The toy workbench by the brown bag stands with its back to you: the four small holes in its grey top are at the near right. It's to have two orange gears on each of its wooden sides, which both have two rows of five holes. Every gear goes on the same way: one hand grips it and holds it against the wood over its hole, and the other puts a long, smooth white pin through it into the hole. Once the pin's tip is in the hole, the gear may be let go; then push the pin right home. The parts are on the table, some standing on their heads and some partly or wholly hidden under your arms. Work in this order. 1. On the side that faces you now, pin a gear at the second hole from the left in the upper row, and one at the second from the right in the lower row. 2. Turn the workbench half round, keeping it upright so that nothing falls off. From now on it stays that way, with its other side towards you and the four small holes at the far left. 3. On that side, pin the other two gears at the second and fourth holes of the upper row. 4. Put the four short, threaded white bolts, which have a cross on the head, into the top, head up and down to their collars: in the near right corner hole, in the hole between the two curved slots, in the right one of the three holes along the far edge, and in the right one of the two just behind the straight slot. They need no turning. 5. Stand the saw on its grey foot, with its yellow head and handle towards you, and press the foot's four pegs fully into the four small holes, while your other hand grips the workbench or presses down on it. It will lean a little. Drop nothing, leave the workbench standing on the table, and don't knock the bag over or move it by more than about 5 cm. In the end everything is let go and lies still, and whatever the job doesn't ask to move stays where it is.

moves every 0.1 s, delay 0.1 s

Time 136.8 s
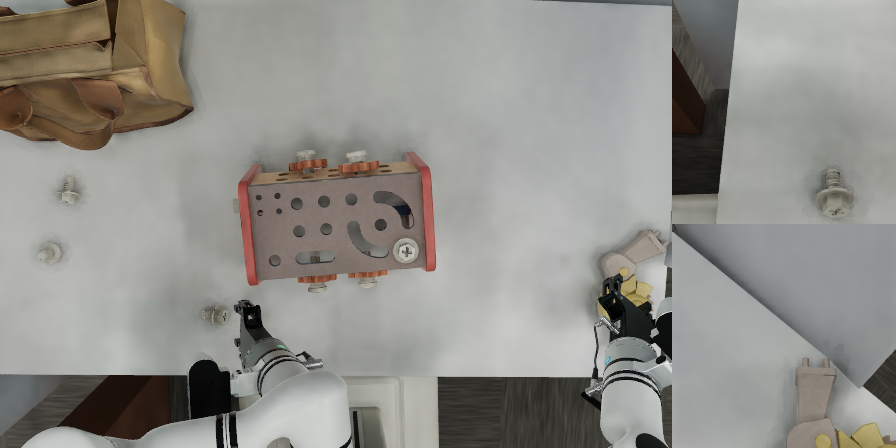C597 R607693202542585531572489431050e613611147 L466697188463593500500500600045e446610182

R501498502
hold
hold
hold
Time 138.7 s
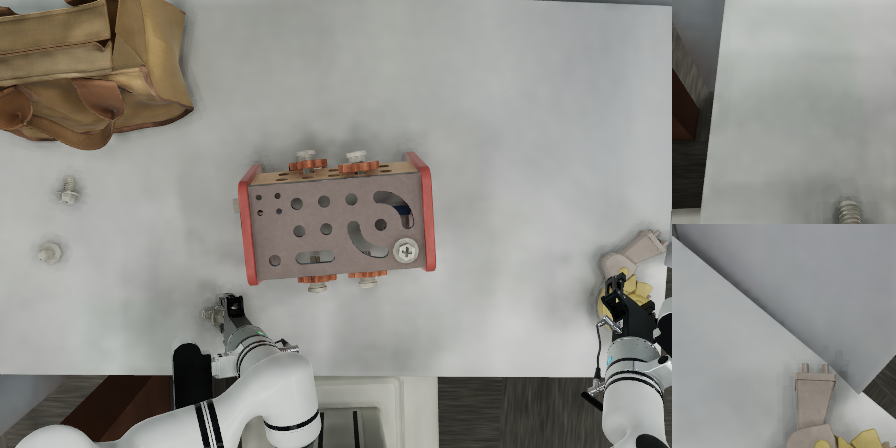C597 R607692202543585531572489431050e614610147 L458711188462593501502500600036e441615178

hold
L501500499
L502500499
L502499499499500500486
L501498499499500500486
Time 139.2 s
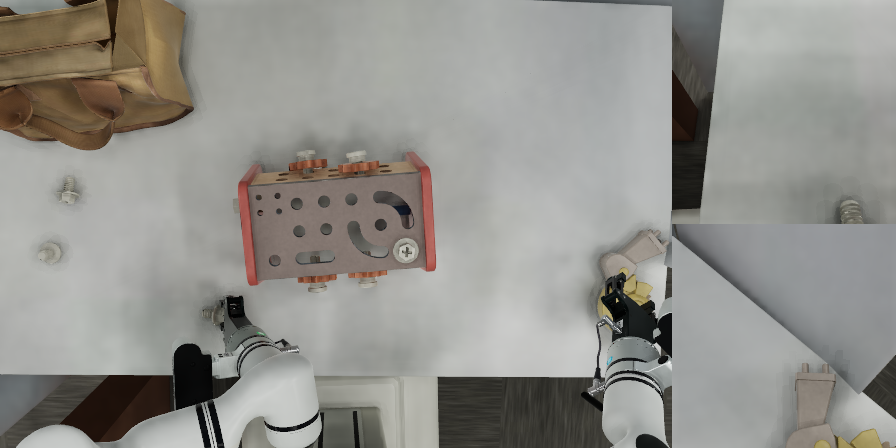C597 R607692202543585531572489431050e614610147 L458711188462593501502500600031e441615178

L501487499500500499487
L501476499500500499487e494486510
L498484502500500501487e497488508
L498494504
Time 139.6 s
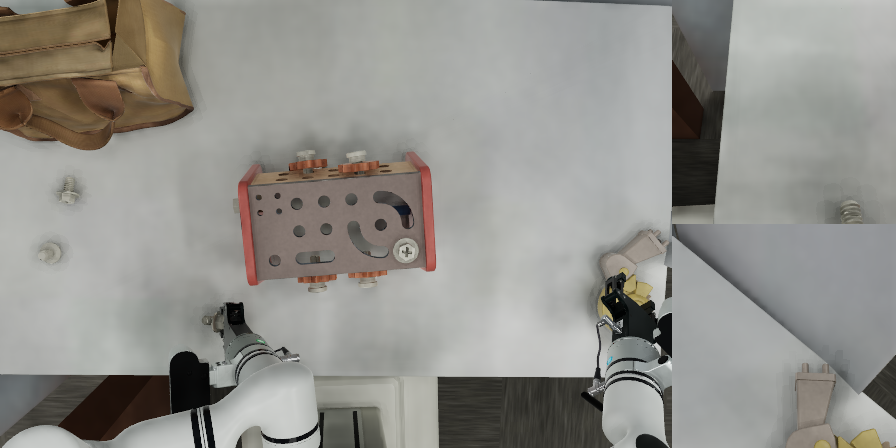C597 R607692202543585531572489431050e614610147 L459705187463593500502500600031e440612180

hold
hold
hold
L515484505501498493490
L531469510501497486490
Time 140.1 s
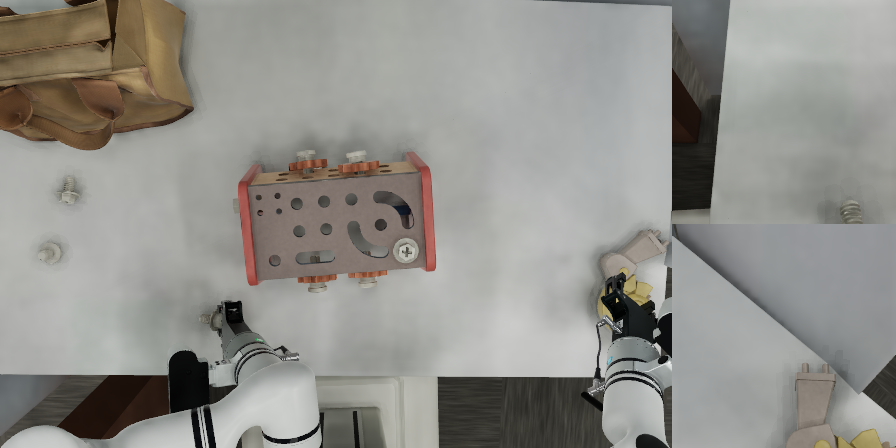C597 R607692202543585531572489431050e614610147 L460704187464593500502500600031e440611181

L534463515502497484490
L532463515502497485490
L533463514502497485490
L534462514502497484490
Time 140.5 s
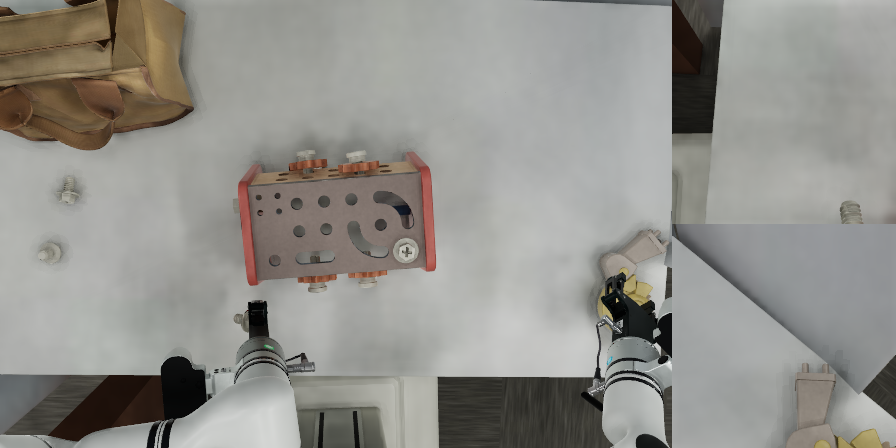C597 R607692202543585531572489431050e614610147 L475689192487599501498499600031e434605184

L534462514501497484490
L534463514501497484490e495494502
L535466516502497485490e497497501
L533470516501497485490
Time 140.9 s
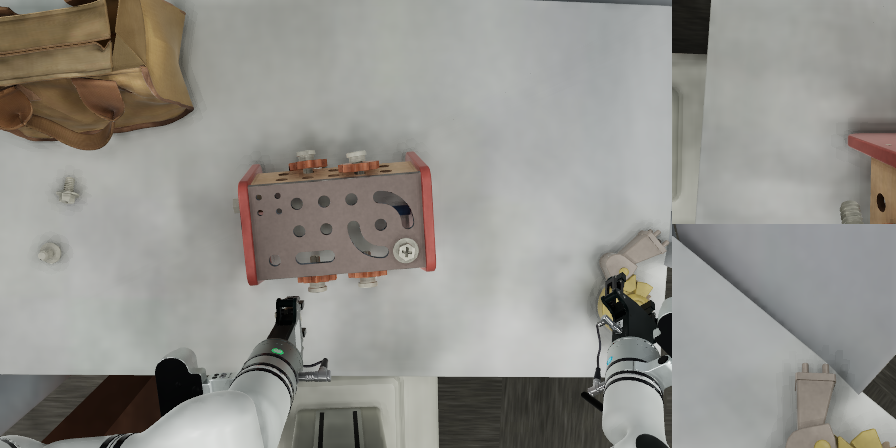C597 R607692202543585531572489431050e614610147 L491673198511599503493498600031e431601185

L531476520501497486490
L525483523501497489490
L521488520501498491490
L520492522501498491490
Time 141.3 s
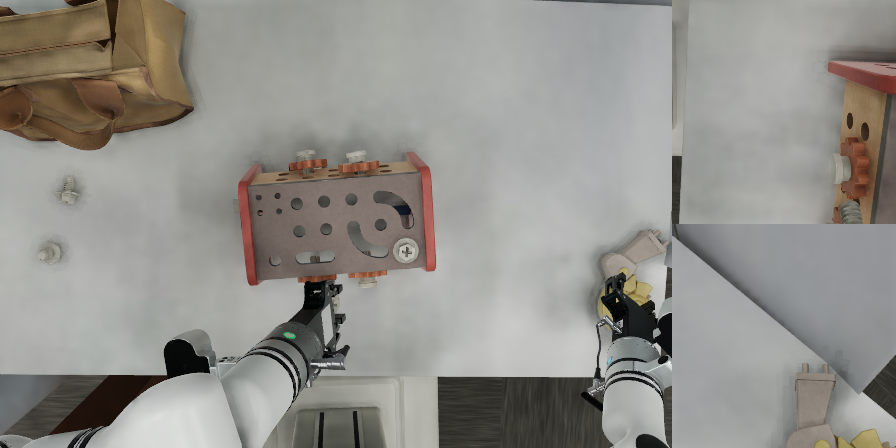C597 R607692202543585531572489431050e614610147 L503664206529596505489498599031e431600186

L521494526500498491490
L521495525500498491490
L521497523501498491490
L518499522500498492490
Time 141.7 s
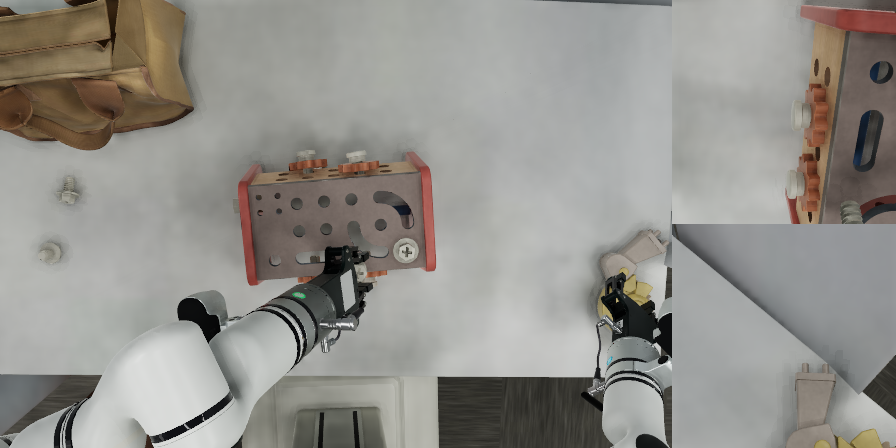C597 R607692202543585531572489431050e614610147 L510662217540591507486499599031e433600186

L515499519500499494490
L513498515500499495490
L511498511500499496490
L507499507
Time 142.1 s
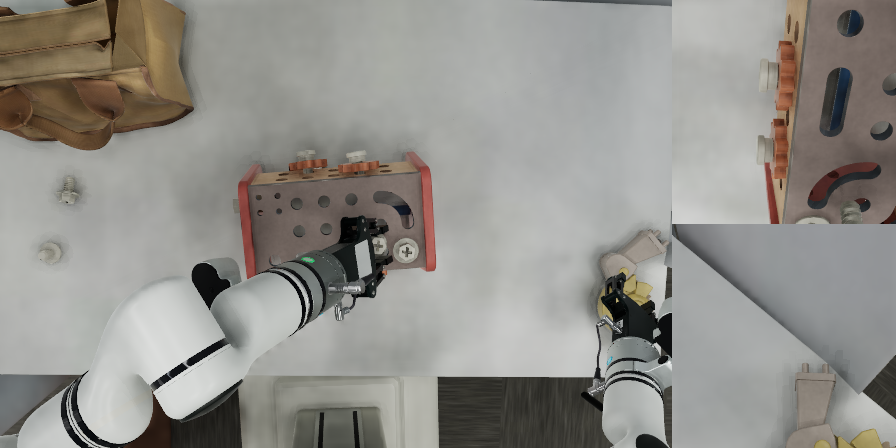C597 R607692202543585531572489431050e614610147 L516662224547588508484500599031e436600186

L506501505500500498490
L506503505
L505503504500499498490
L505502503
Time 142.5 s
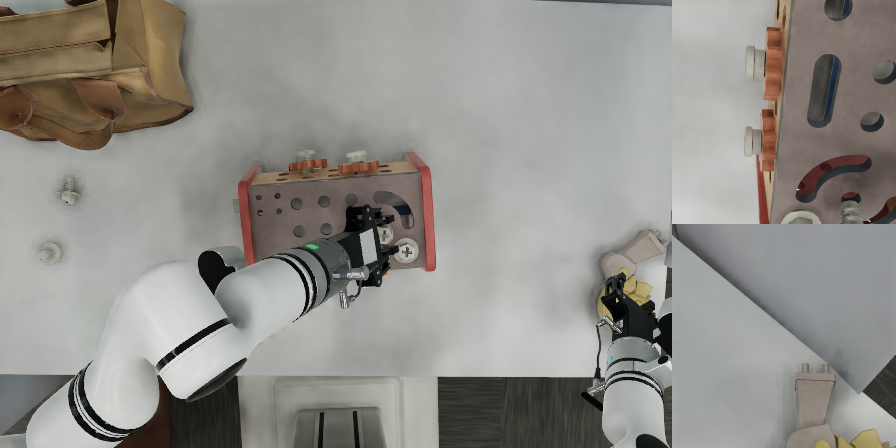C597 R607692202543585531572489431050e614610147 L517663227549587508484500599031e437601186

L504503504500500498490
L504503504
L504503504500499498490
L504501502
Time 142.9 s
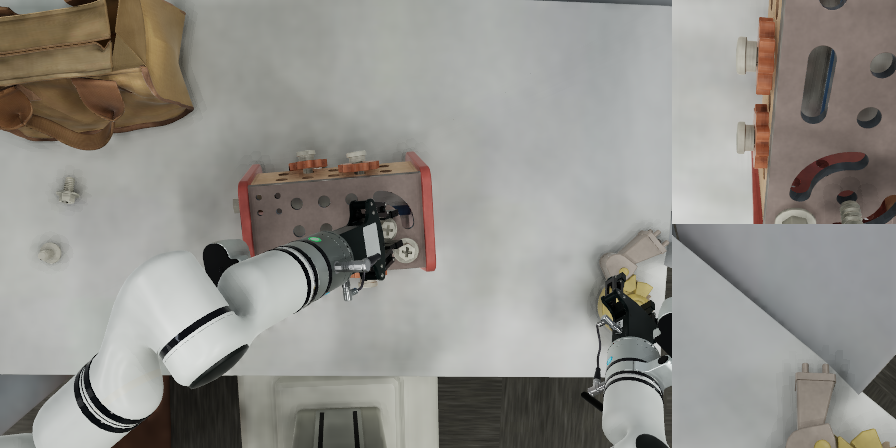C597 R607692202543585531572489431050e614610147 L519664228550586509484500599031e438601186

hold
hold
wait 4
L500503501500500501490
L499505500499500502490
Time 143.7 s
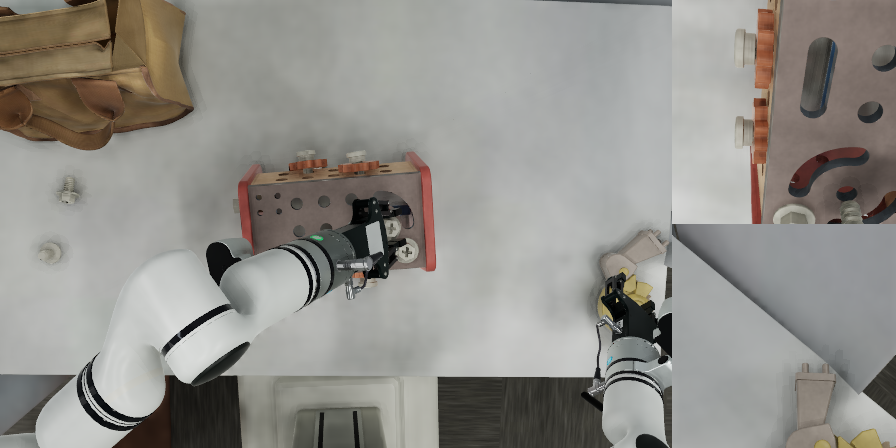C597 R607692202543585531572489431050e614610147 L519665229551585509483500599031e438602186

L500505500
L500504499
L500503499
L500503499
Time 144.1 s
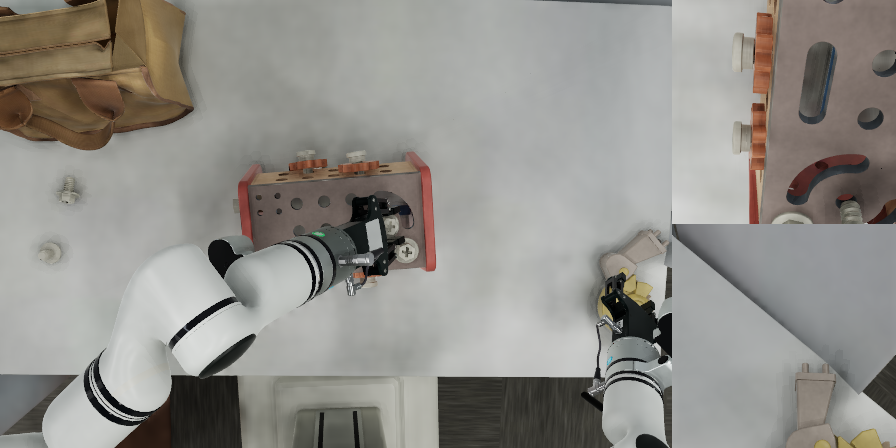C597 R607692202543585531572489431050e614610147 L519666229550586508483501599031e440602186

L500503499
L500503499
L500502500
L501502500
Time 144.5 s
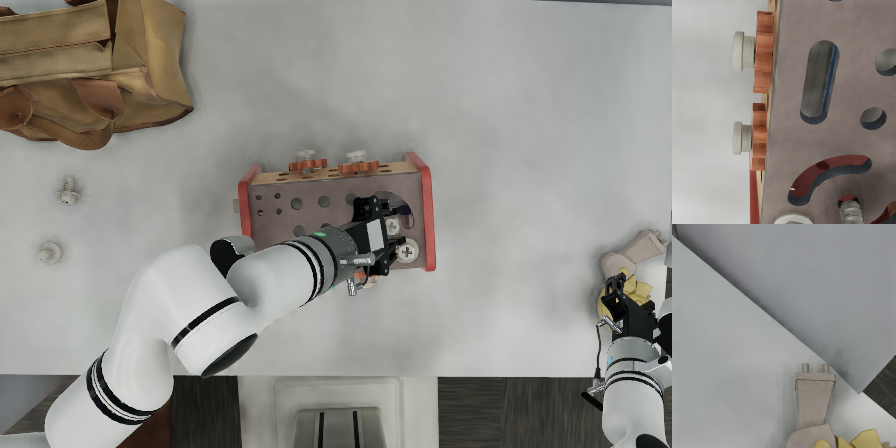C597 R607692202543585531572489431050e614610147 L520667229550586508483501599031e440602186

L501502500
L500501499501501498490
L498501499501501495490
L497502500501500493490
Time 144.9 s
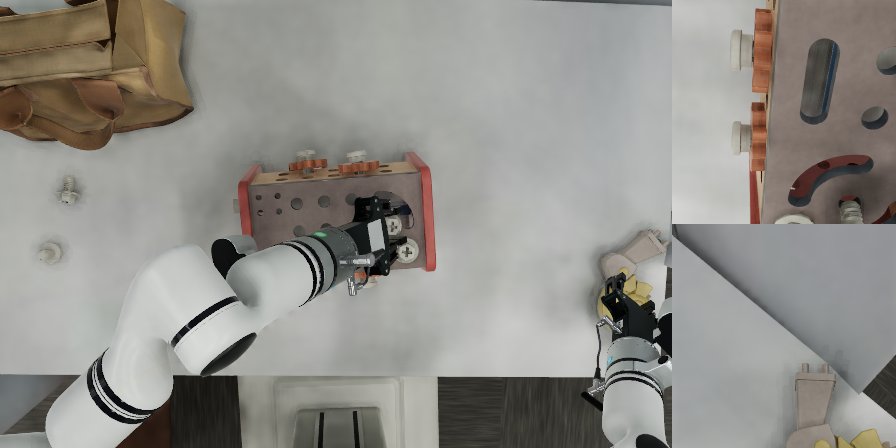C597 R607692202543585531572489431050e614610147 L520667229552585508484500599031e439603185

L497501501501499493490
L497501500501499492490
L497501500501500492490
L496503500500500492490
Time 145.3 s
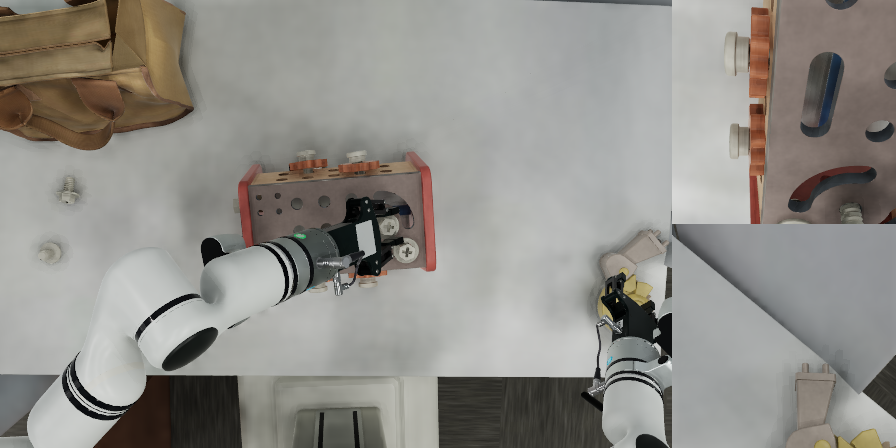C597 R607692202543585531572489431050e614610147 L519668229561579510484500599031e433609181

L497503499501500492490
L498506499500499494490
L500506499500499497490
L500505499
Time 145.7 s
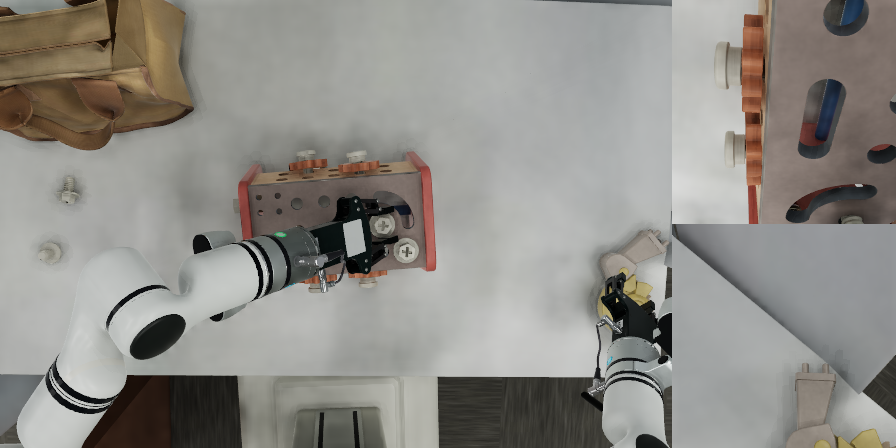C597 R607692202543585531572489431050e614610147 L518670229568573511484500599031e430613177

L500505499
L500506499
L500507499
L500505499
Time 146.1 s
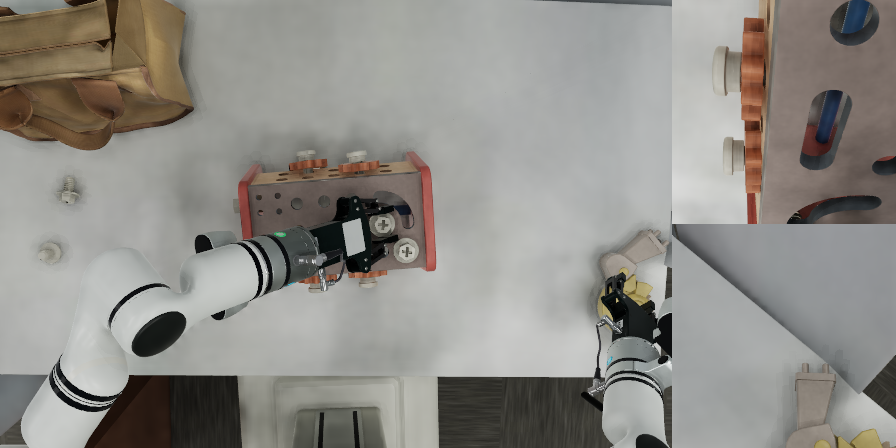C597 R607692202543585531572489431050e614610147 L518671229568572511483500599031e430614177

L500503499
hold
hold
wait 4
L499501499499500500514
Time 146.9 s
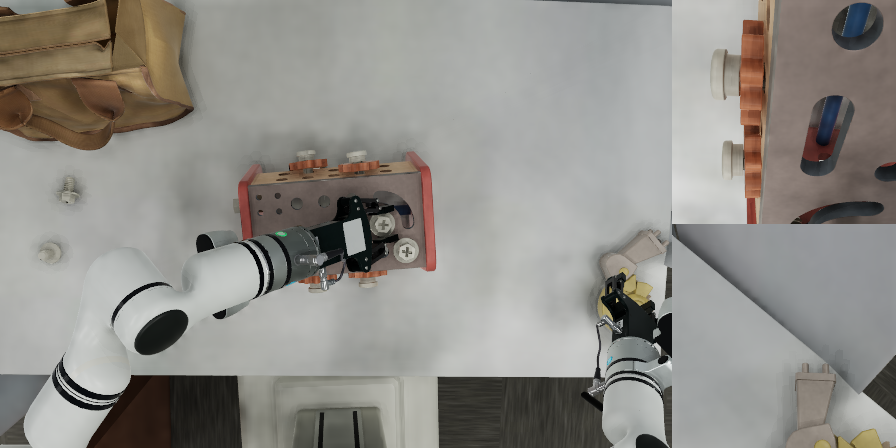C597 R607692202543585531572489431050e614610147 L518672229568572511483500599031e430615176

hold
L500500499500500500496
L501499500500500500490
L501499500500500499494
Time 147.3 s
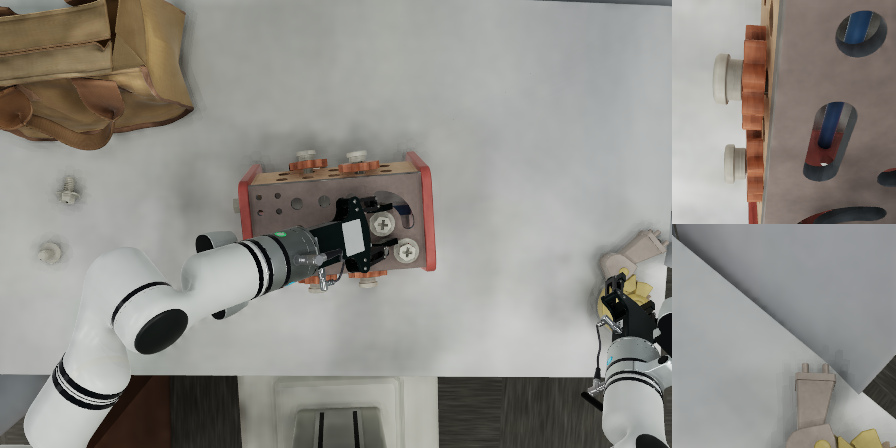C597 R607692202543585531572489431050e614610147 L518673229568572511483501599035e430615176

hold
hold
hold
L499494501500500500509
L497490500500500500509
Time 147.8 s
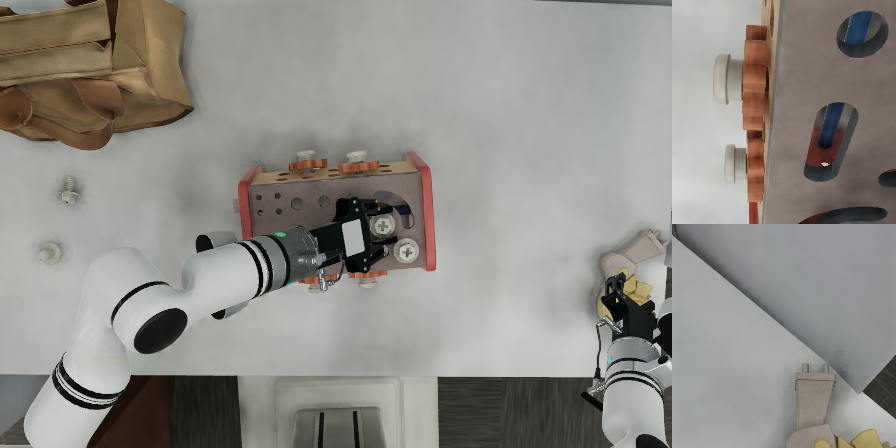C597 R607692202543585531572489431050e614610147 L518672228569572511483501599034e430615176

L489485499501501502505
L482482498502502504500
L472489496503504509500
L464498494504506513500
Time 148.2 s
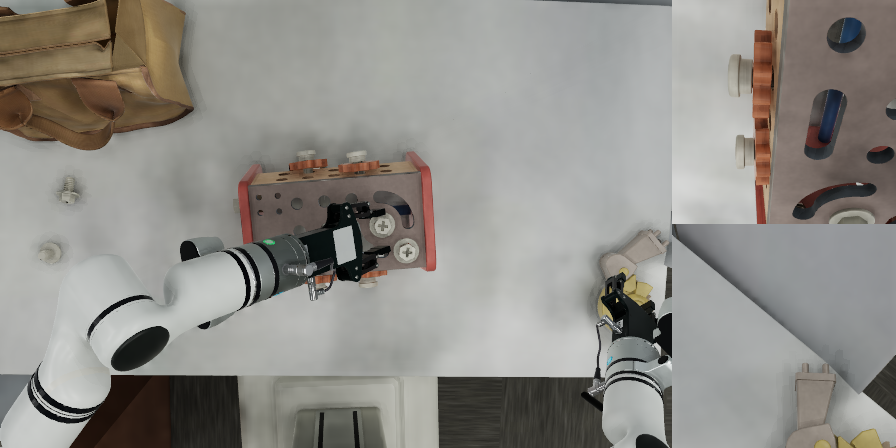C597 R607692202543585531572489431050e614610147 L514667227566575510486500599040e426612177

L471501496504505511500
L471501496504504511500
L466502493504506513500
L469501496503505511500
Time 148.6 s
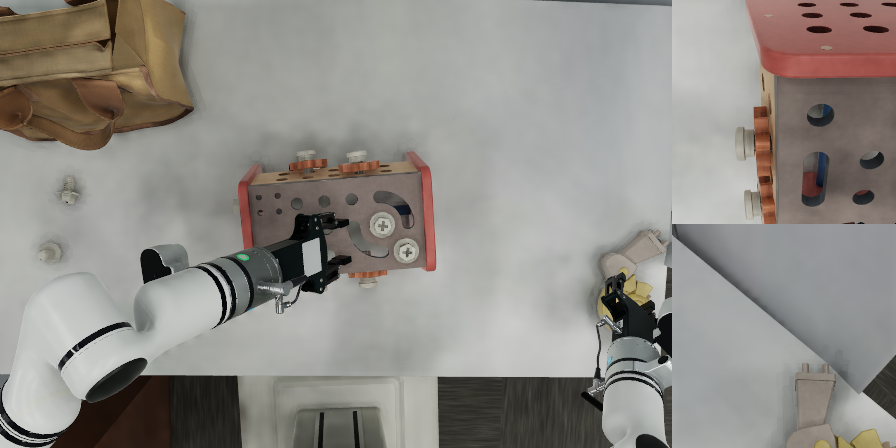C597 R607692202543585531572489431050e614610147 L502667224554584509494493600040e421607178

L469501496504504511500
L465501493504506513500
L469502495503505512500
L469501496504505512500e494494500
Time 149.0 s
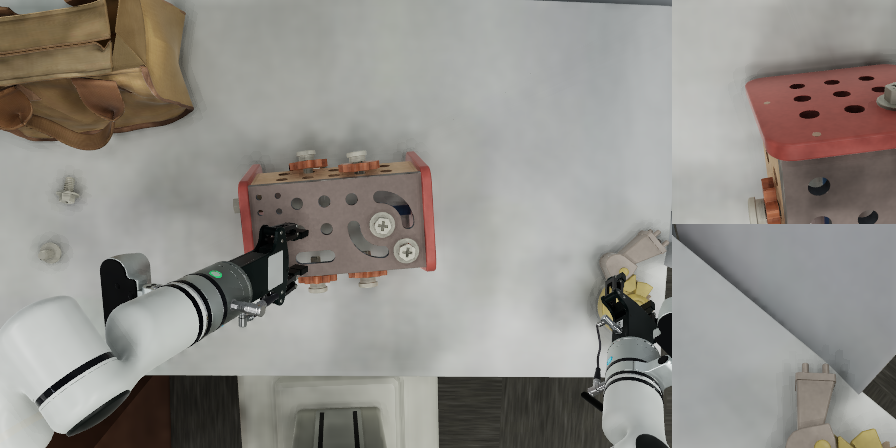C597 R607692202543585531572489431050e614610147 L489667221540591509503488599040e417603179

L466501493504506513500e492494498
L470501494503504511500
L469502494504504511500
L465502493504506513500
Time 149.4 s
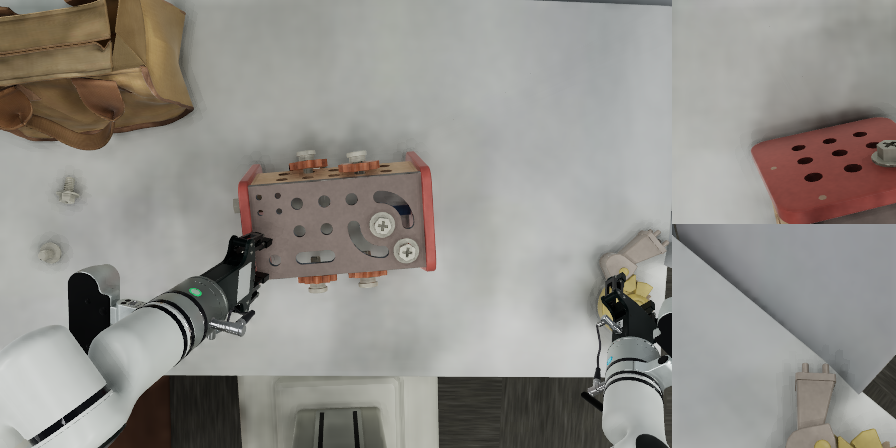C597 R607692202543585531572489431050e614610147 L477668218526596512513485598040e414600179

L469502495503505511500
L470504496503505511500
L465507493504505513500
L469506494503504512500
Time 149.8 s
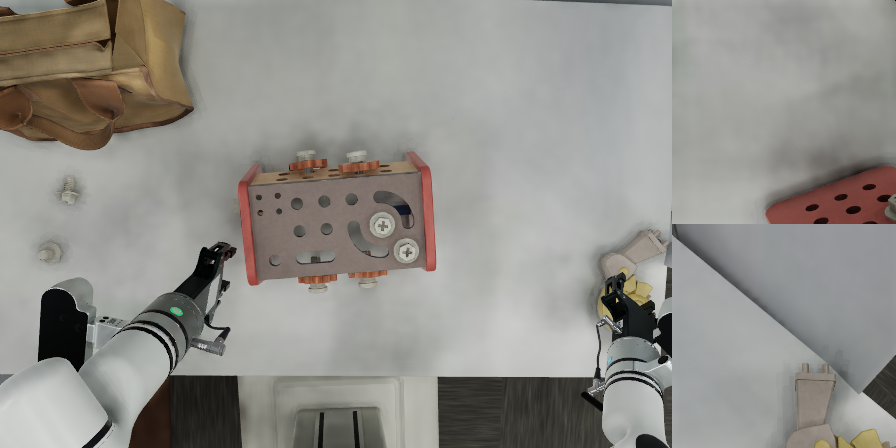C597 R607692202543585531572489431050e614610147 L465669215511598515523483596040e411598178

L470508494503505511500
L467511494504506512500
L468511493503504511500
L470512494503504511500
